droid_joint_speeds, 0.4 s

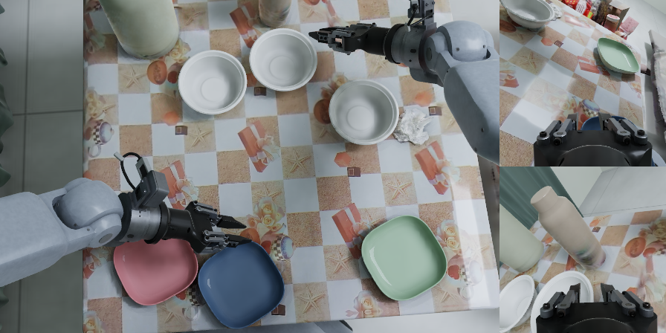R joints -15 63 -34 33 66 -20 -42, 664 -167 75, 48 65 -59, 43 -76 -48, 31. L joints 10 -41 77 -91 -62 6 25, 279 9 73, -9 -78 -62, -87 -24 43, 31. Camera 156 7 1062, 24 -2 -97, -7 -100 0

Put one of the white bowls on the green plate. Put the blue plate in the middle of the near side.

[0.00, 0.00, 0.00, 0.00, 0.00, 0.00, 0.00, 0.64, 0.03, 0.02, 0.01, 0.08, 0.02, -0.10, 0.08, 0.64]
